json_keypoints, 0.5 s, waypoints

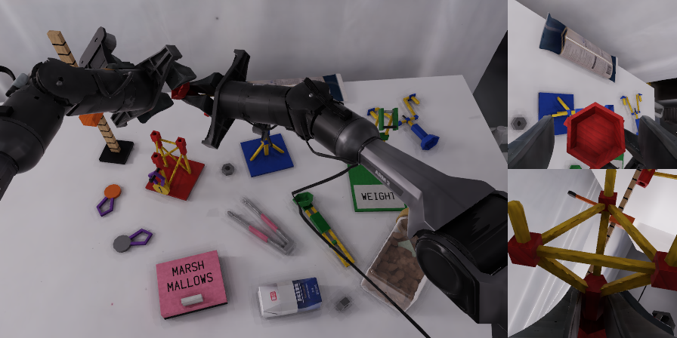R 482 106 249, 50 82 -29, -84 37 -40, 16. L 481 130 270, 64 -50 -58, 11 -69 71, 56. Camera 3 5 707, 58 1 -82, -4 -100 -4
{"right": {"points": [422.2, 8.0, 283.2, 497.3, 99.3, 255.9, 467.6, 112.6, 241.7]}, "left": {"points": [404.2, 189.6, 339.8, 485.5, 103.4, 297.3, 477.4, 156.0, 243.1]}}

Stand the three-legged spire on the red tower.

{"right": {"points": [422.0, 7.7, 283.2, 496.2, 99.4, 255.5, 468.3, 111.9, 242.2]}, "left": {"points": [403.5, 190.3, 339.4, 484.7, 107.5, 294.1, 477.3, 153.2, 246.3]}}
